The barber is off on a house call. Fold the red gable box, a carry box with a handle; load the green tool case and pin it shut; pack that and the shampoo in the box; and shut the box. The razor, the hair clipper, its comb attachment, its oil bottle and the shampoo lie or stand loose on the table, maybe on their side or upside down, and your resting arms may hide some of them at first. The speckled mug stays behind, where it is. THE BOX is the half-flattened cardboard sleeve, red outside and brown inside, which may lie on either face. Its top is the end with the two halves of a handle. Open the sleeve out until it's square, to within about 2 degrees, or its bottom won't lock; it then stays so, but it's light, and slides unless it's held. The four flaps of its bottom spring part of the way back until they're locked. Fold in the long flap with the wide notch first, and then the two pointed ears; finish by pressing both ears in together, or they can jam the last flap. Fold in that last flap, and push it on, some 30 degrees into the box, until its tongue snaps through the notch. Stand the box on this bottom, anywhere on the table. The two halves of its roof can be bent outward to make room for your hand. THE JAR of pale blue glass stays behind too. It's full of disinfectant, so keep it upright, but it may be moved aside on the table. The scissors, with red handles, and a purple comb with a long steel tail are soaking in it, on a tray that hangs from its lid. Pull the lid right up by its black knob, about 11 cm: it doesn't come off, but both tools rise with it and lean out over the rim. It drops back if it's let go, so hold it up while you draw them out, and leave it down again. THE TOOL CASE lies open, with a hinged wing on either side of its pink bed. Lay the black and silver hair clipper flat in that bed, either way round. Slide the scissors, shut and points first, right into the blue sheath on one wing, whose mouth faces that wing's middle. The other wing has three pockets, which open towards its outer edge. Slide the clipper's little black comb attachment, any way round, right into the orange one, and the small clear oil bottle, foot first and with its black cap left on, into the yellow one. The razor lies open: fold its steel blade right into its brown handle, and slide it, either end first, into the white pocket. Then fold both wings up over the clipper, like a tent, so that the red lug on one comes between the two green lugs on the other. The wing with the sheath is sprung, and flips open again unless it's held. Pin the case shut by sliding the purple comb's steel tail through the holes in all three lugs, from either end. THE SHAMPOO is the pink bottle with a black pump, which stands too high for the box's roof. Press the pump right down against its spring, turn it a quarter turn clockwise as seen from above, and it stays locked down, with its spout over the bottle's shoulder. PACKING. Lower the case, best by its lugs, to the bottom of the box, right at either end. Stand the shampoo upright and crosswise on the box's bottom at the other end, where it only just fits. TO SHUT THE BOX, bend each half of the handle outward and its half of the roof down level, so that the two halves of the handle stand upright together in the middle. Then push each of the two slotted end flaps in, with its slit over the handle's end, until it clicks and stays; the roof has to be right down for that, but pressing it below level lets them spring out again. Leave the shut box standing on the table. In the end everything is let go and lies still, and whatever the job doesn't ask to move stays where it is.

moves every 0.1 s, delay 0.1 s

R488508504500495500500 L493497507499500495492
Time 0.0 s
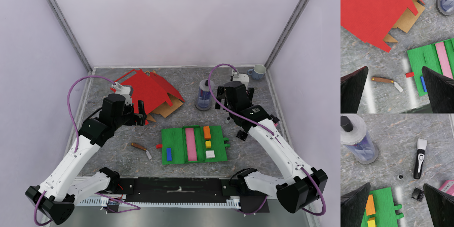C560 R563680366517555582599492485086 L460681352527560575596483479086

R475516508501490501500 L486493515498499489492
R465523511501486501500 L481490521498499485494
R457526514502483501500 L485489523499501482492
R455522517504482502500 L492486524501504481492
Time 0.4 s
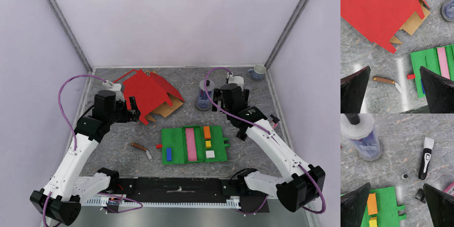C560 R557687366510557581599492494086 L452683356527562574595472489077

R455519519505482503500 L494482525504505480494
R455517520506482504500 L493483527505505479492
R453516520506482504500 L492483528506505479493
R453516519506482504500 L492485528506505479495
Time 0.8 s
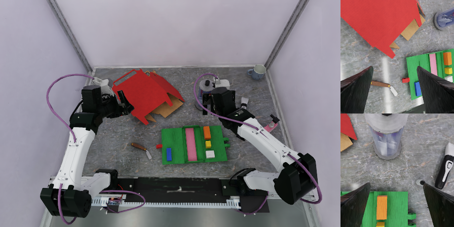C560 R546696370496557582599494510086 L446683363536558573589455492065

R452516518506481504500 L492490527505505479492
R452516518507481504500 L491493527505505479492
R452516517507481504500 L490496526505504479494
R452515517507481504500 L489500526504503479492
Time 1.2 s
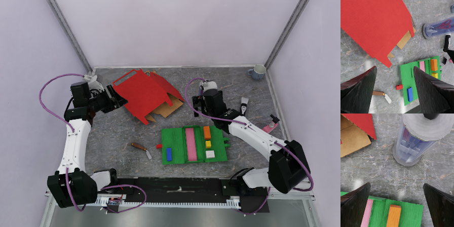C560 R534704374481557580597495526086 L440684371545551573579439494058

R451515517507481504500 L488502525504503479492
R452514517507481505500 L488501525504503480494
R451514516507481505500 L486502526504503480491
R451513516507480505500 L486503526504502480492
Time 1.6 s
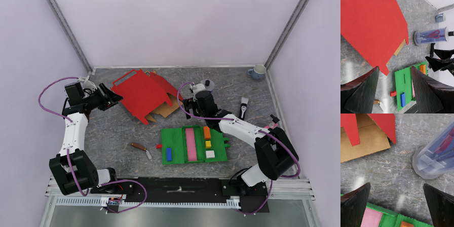C560 R522713378468556576591497541086 L434688378552543573566425498048

R450511516507480505500 L485504525504502480494
R449508518508480506500 L484507524504502480492
R446503520509480507500 L483507524504502480492
R445499521510480508500 L483507524505502481494
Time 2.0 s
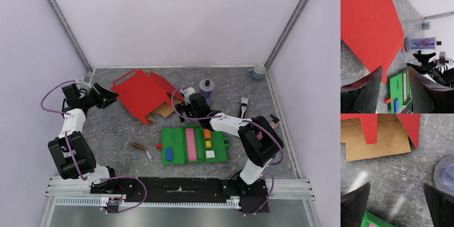C560 R512724380456557569584498555086 L428694386558534574550413501036

R457491517510485507500 L482511524504501480495
R470485513509490506500 L481513525505501480495
R481479509508494505500 L482513523505501481500
R485477510508496505500 L482515522505501482500
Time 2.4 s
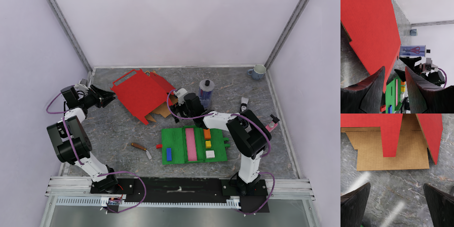C560 R505727382448555566578499563086 L422703394562524575531405505031

R486479509507496505500 L482515521505501483500
R487480509507497504500 L482514520505501484500
R489483507506497504500 L485506515506502489500
R492489505504498502500 L486499514507502492500
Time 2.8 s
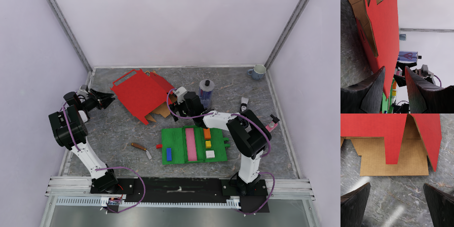C560 R502723384445550567576498565086 L417715399563516576512401510031

R497496501 L487492515509502495500
L487493515510501496500
L489499512507501495500
R501502499 L491500509505501496500
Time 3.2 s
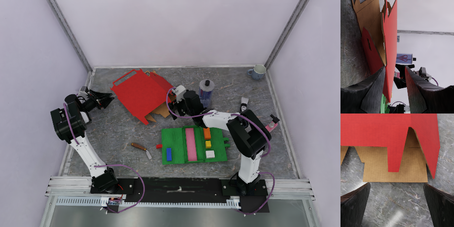C560 R501721385443548567575497566086 L414717403564509576505400507031

R501502499 L492497508505501497500
L491493508506501499500
L491494507506501499500
R501502499 L491497507505500499500
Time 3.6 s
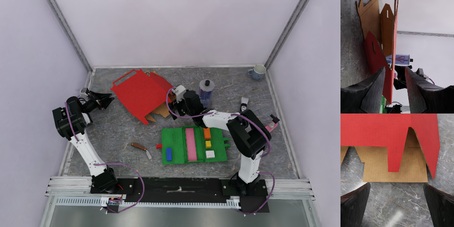C560 R501721385443548567575497566086 L413719404564506576500400507031

L492500506505500499500
L494498505504500500500
L494495504505500501500
L495492504505501502500
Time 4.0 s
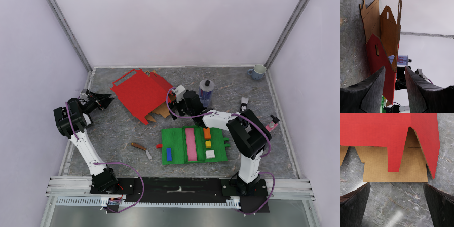C560 R501721385443548567575497566086 L412721405564504576497400508031

L495491504505501502500
L495493504505500502500
L495495503504500502500
L496496502503500502500
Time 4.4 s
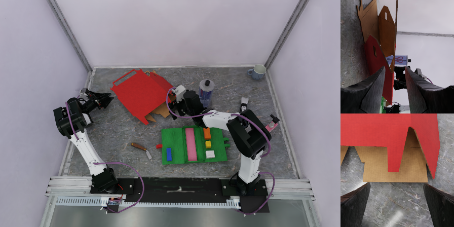C560 R501721385443548567575497566086 L412719405565502576498400505031

L497497501
L499498501
hold
hold
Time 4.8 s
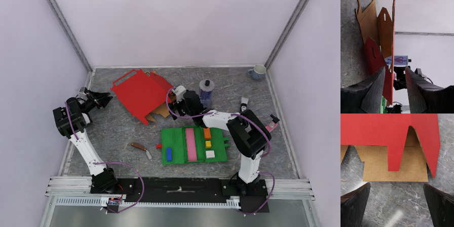C560 R501722385444548567575497566086 L411719406565502576499400504031

hold
R497507502 L510502506501505500495
R494515504 L519504512500511500495
R492522506 L527506517500516500493
R490525508 L534509517498519499500
R489519510502501502500 L537510514496520498495
